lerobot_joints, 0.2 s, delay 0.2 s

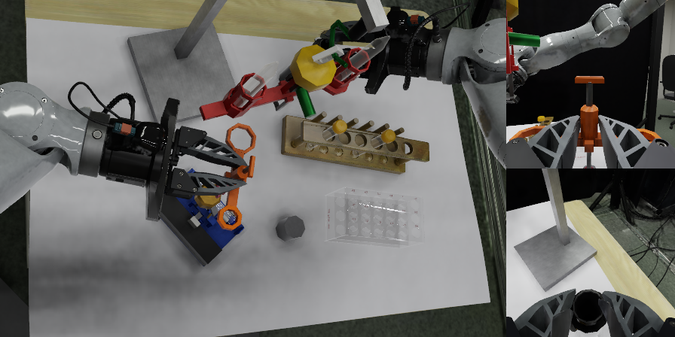R joints -46 -48 42 -43 27 -5 62, 533 -271 149, 35 68 -65, 89 -46 0, 28. L joints 43 -57 0 -66 -66 -38 -64, 312 -65 232, -24 -97 8, -97 24 0, 16. Camera 149 203 924, 22 -38 -90, -10 -93 37
{"right_j1.pos": -46.5, "right_j2.pos": -48.0, "right_j3.pos": 41.5, "right_j4.pos": -43.2, "right_j5.pos": 26.7, "right_j6.pos": -4.9, "right_j7.pos": 61.6, "right_grip.pos": 35, "left_j1.pos": 43.3, "left_j2.pos": -57.1, "left_j3.pos": 0.3, "left_j4.pos": -66.4, "left_j5.pos": -65.9, "left_j6.pos": -38.0, "left_j7.pos": -63.7, "left_grip.pos": 20}

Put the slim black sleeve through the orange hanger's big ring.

{"right_j1.pos": -46.7, "right_j2.pos": -44.7, "right_j3.pos": 42.3, "right_j4.pos": -49.4, "right_j5.pos": 27.8, "right_j6.pos": -0.9, "right_j7.pos": 61.6, "right_grip.pos": 0, "left_j1.pos": 43.3, "left_j2.pos": -57.1, "left_j3.pos": 0.3, "left_j4.pos": -66.4, "left_j5.pos": -65.9, "left_j6.pos": -38.0, "left_j7.pos": -63.7, "left_grip.pos": 0}
